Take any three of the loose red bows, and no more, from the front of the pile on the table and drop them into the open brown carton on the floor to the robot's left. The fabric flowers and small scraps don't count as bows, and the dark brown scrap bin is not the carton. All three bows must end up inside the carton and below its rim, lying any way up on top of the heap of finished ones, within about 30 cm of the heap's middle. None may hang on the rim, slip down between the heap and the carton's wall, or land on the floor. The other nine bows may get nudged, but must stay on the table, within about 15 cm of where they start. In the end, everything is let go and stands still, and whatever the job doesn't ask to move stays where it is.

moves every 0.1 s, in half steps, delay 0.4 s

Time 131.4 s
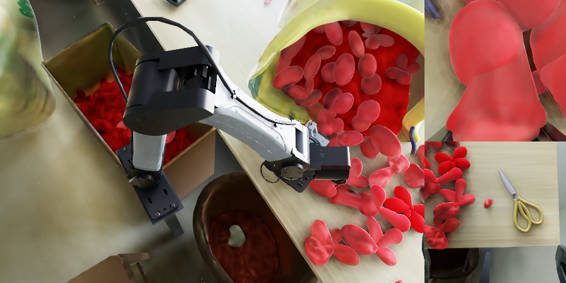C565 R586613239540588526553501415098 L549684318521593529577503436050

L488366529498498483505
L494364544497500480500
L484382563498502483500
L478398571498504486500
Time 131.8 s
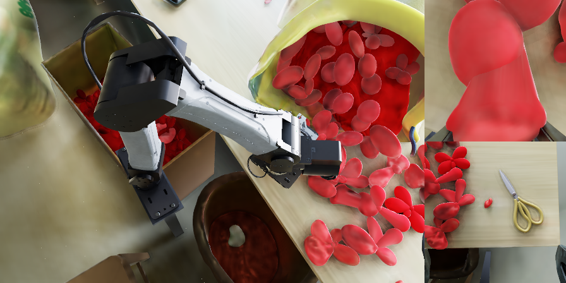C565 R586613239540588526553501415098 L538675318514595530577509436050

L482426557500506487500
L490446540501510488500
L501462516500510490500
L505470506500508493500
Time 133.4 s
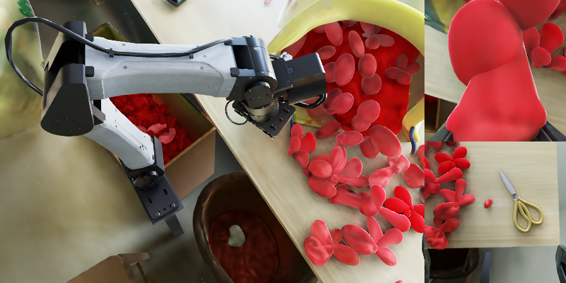C565 R586613239540588526553501415098 L530650334521594528577502436049

L456462557500490500500
L435446581501486498500
L414440600501482498500
L402440606501484498500
L394452606500484500500
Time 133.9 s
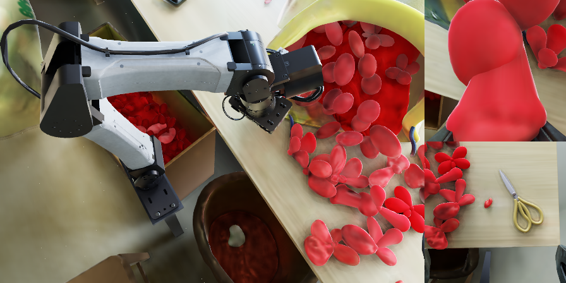C565 R586613239540588526553501415098 L527649337519594528579502439049

L390462605499484502500
L385476601496484502500
L384486600496484502500
L382504599494484501500
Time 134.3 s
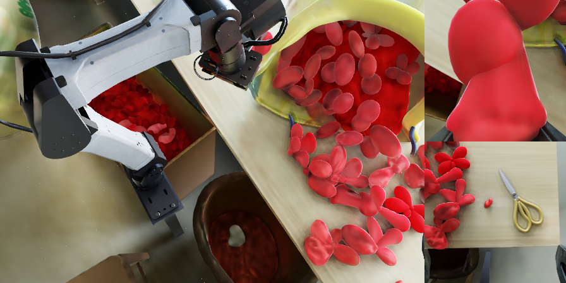C565 R586613239540588526553501415098 L510638355515593532589501455049

L380518597493484502500
L380528597494482501500
L381534600496478499500
L378550598494476498500
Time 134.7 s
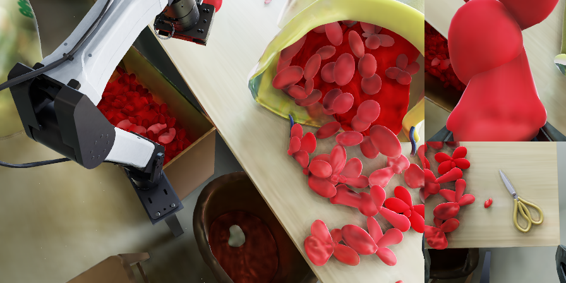C565 R586613239540588526553501415098 L487632374508593536597501475049

L376560597495474496500
L378576591495472496500
L382586586495472496500
L387600579495470496500
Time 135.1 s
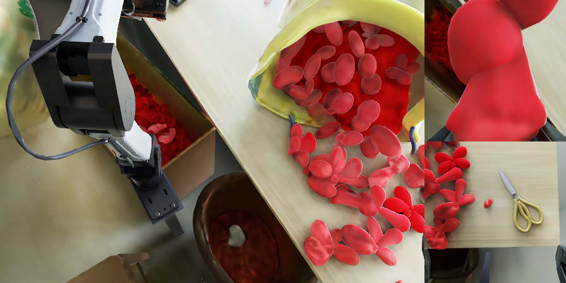C565 R586613239540588526553501415098 L464635391501594535600502493049

L389610576495470496500
L397626570495470496500
L400636565495468496500
L409650554492466497500
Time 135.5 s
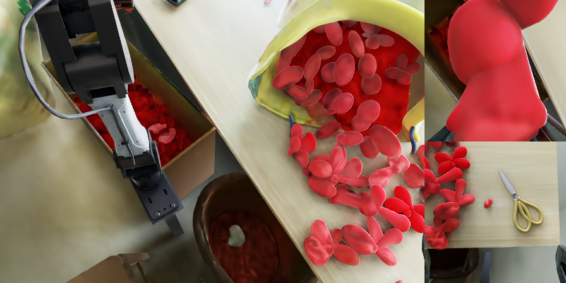C565 R586613239540588526553501415098 L441646406494594534599502513049

L414658547492466497500
L425668539492470497500
L432674533494472498500
L445680526492480497500
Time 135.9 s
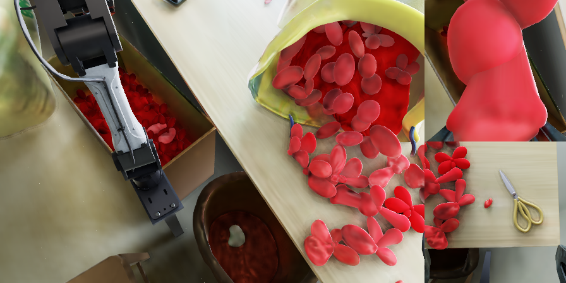C565 R586613239540588526553501415098 L423665419490594533596501528049

L454686520492486497500
L465690513494492498500
L474692508493494500500
L488676499491496498500
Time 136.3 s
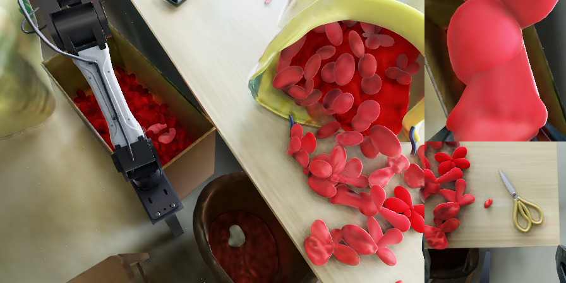C565 R586613239540588526553501415098 L410690428486594532591500540049

L496658495492498497500
L498614493494498498500
L499582492
L499550492
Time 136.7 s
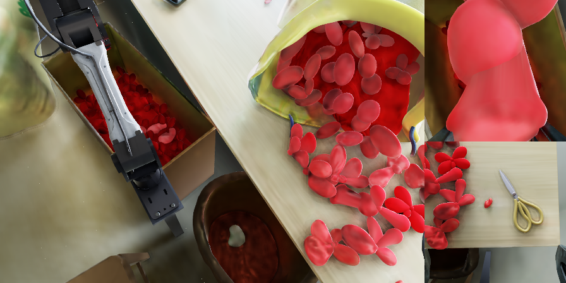C565 R586613239540588526553501415098 L403718432485594531590500544049

L500536493
L503532490
L504536485
L505536484
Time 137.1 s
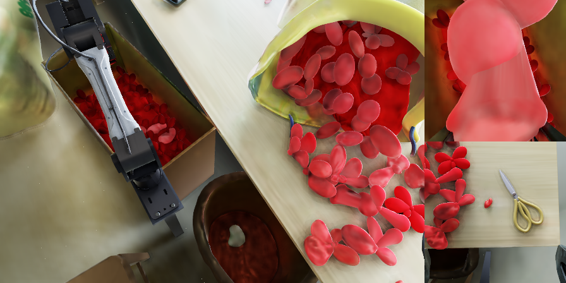C565 R586613239540588526553501415098 L403733432486595529590500544049

L505536484
L505532484
L503520490
L498506496
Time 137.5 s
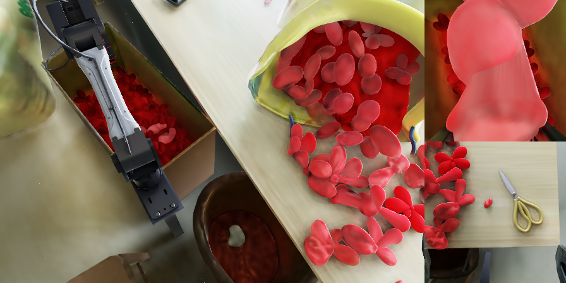C565 R586613239540588526553501415098 L402733433485594530590500544049

L497500500
hold
hold
hold
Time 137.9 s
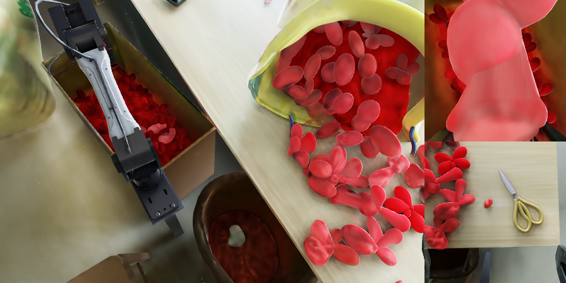C565 R586613239540588526553501415098 L403737431486595527590500544049

hold
L500498500500500500532
L500500500500500500532
L500500500500500500516
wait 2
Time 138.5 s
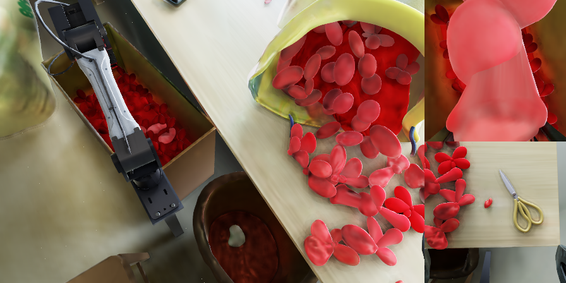C565 R586613239540588526553501415098 L403737431486595527590501544056

hold
L501484498
L502470497
L506428492
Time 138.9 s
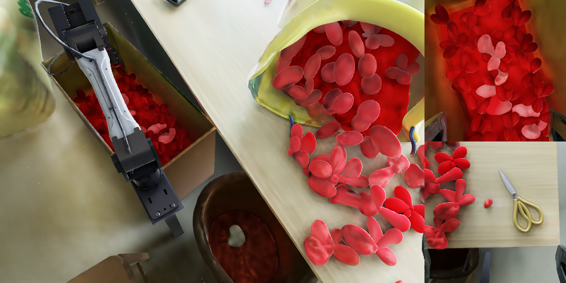C565 R586613239540588526553501415098 L403737431485595527590501544080

L510386487
L506338492
L501308506511500506500
L502322504511500506500
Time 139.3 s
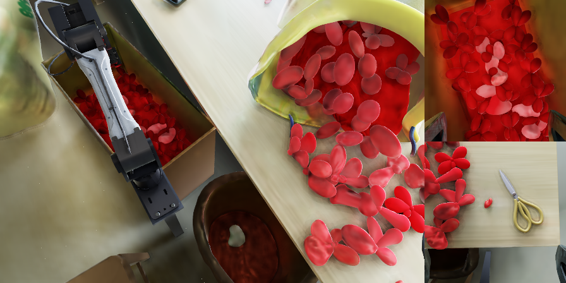C565 R586613239540588526553501415098 L403737431486595527590501544080

L506352495508500503500
L511404488
L512436484
L511460486
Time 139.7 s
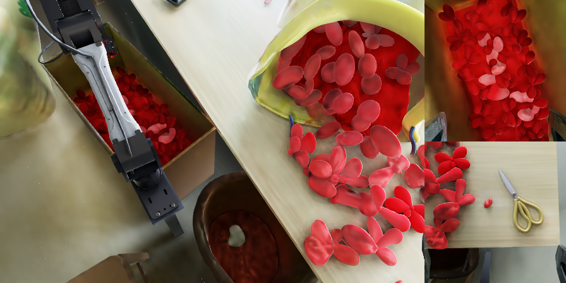C565 R586613239540588526553501415098 L404717429486595526590501544080

L511468488
L510470490
L509468492
L508466493
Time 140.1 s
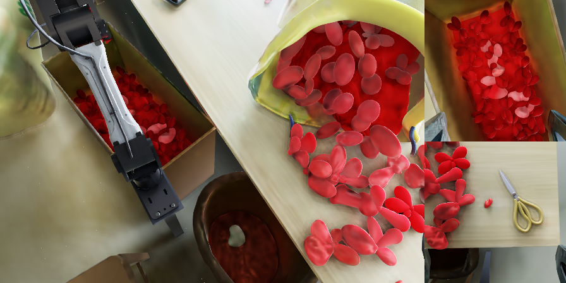C565 R586613239540588526553501415098 L404704429485595528589501545080

L509466494
L506470499
L504482501
L505498496
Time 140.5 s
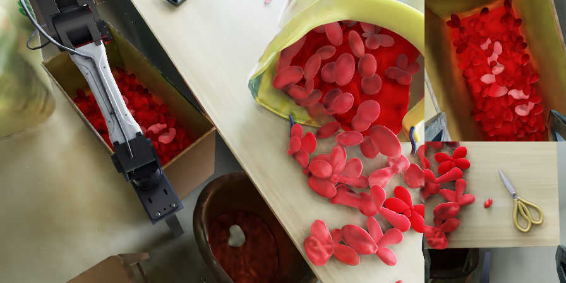C565 R586613239540588526553501415098 L405704428486595527589501545080

L505506496
L505506496
hold
hold
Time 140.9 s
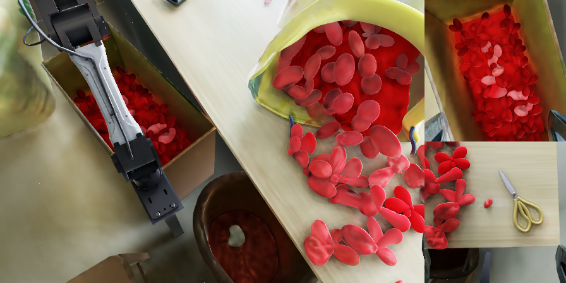C565 R586613239540588526553501415098 L405699428484594529589501545080

hold
hold
hold
hold
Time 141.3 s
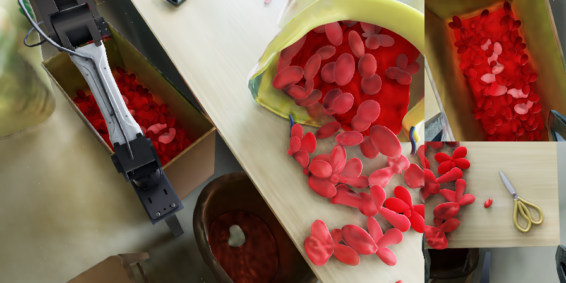C565 R586613239540588526553501415098 L405700427485595528589501545080

hold
hold
hold
hold
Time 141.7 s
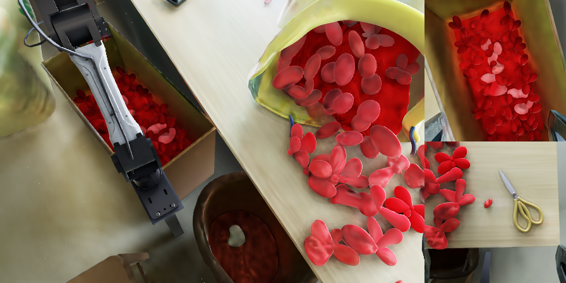C565 R586613239540588526553501415098 L405700427485595528589501545080

hold
hold
hold
hold
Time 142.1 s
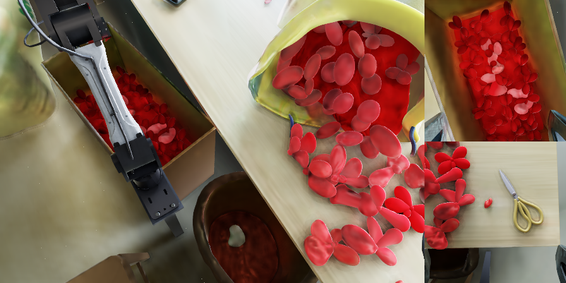C565 R586613239540588526553501415098 L405700427485595528589501545080

done
